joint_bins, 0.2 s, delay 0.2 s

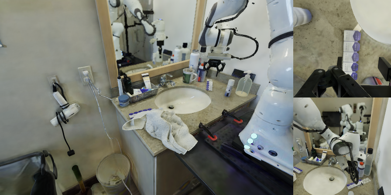R joints 4 26 -38 -124 26 143 -1, 470 -318 108, 1 -2 -100, 79 61 0, 63. Camera -103 602 523, 73 -45 -52, -54 -84 -3

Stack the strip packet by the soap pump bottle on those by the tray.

125 131 130 130 130 129 126 180
